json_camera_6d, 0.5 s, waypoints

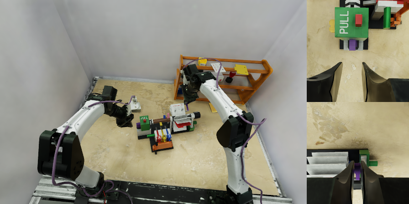R 190 -2 862, -8 25 97, 99 -12 11, 11. L -117 105 783, 69 35 63, 17 77 -62, 34. Camera 819, 2 -62 -79
{"right": {"position": [0.190, -0.002, 0.862], "rotation": [-0.148, -0.960, 0.236, 0.986, -0.125, 0.111], "gripper": 0.011}, "left": {"position": [-0.117, 0.105, 0.783], "rotation": [0.705, -0.529, -0.472, 0.167, 0.771, -0.615], "gripper": 0.034}}

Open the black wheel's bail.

{"right": {"position": [0.192, 0.001, 0.862], "rotation": [-0.151, -0.956, 0.250, 0.986, -0.128, 0.108], "gripper": 0.026}, "left": {"position": [-0.117, 0.105, 0.783], "rotation": [0.704, -0.529, -0.475, 0.165, 0.771, -0.615], "gripper": 0.034}}
